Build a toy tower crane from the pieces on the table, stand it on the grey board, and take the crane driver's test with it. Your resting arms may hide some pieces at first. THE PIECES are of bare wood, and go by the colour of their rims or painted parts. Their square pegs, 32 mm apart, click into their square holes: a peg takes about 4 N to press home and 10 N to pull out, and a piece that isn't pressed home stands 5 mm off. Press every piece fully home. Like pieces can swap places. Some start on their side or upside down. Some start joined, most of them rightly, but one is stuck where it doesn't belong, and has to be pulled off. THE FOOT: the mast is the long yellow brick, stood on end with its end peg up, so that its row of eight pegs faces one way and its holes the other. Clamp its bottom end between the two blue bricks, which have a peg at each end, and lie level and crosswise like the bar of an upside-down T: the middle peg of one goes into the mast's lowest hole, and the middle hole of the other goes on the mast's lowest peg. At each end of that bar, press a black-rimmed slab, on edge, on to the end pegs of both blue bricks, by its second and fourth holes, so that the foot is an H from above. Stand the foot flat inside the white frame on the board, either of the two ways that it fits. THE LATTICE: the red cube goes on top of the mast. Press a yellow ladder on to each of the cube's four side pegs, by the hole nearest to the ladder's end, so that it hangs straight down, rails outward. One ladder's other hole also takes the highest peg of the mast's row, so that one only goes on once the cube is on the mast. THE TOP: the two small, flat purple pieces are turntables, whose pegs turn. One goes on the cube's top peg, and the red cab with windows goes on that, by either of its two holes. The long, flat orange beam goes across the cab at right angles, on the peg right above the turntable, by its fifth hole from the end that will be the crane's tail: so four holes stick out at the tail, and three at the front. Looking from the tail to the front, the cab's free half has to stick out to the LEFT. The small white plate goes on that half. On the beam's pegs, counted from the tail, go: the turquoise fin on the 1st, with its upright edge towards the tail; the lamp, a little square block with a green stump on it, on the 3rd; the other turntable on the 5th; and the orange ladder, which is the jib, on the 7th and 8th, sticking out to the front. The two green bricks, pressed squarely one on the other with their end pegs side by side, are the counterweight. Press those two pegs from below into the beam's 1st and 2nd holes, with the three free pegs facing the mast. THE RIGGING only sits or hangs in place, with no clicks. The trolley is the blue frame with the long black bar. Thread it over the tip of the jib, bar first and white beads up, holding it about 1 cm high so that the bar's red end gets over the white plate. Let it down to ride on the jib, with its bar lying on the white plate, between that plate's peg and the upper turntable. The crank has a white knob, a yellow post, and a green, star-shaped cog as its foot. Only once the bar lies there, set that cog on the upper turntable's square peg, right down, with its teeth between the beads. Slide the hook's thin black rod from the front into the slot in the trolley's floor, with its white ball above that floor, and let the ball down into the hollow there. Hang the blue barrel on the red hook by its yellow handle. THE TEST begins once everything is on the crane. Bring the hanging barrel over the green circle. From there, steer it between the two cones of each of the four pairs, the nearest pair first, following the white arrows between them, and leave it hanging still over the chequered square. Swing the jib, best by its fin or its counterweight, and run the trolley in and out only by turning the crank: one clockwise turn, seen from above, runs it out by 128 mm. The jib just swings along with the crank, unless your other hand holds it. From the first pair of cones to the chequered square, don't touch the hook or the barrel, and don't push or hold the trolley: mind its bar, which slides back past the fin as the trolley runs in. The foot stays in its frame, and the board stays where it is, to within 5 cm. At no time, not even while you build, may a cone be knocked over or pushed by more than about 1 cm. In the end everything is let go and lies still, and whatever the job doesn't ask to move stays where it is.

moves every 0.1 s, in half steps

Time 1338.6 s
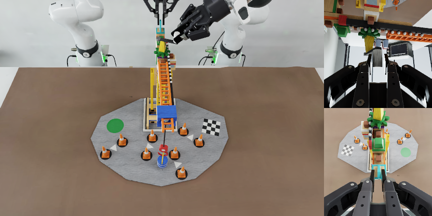C554 R502626434503584446400501495015e405587543 L512612397423561481524500403025e596581525

R496500502 L504504502
R496502502 L504504502
R498502500502500500495 L504504502500500500495
R500502500502500500495 L504504502500500500495
R500500500502500500495 L504504502500500500495
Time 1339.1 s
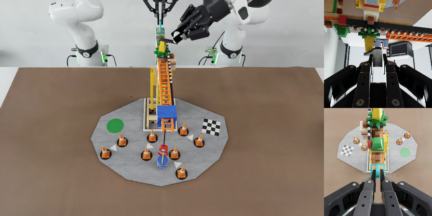C554 R501626434503584445400501496010e404587543 L512612397423561481524500403021e596581525

L504504502
L504502502
L504502502
hold
hold
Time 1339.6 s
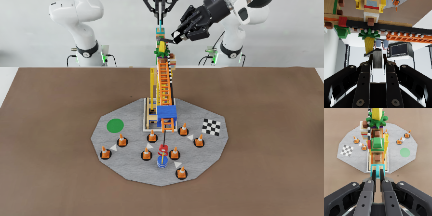C554 R501626434503584445400501496010e404587543 L512612397423561481524500403020e596581525

hold
L502498502
L502498504
L500498504
L500498504
L500498504
R504500502 L500498504
R504500500 L500498504
R504500500 L500498504
R504500500
R504500500
R504500500 L500500502502500500493
R504500500 L500500500502500500493
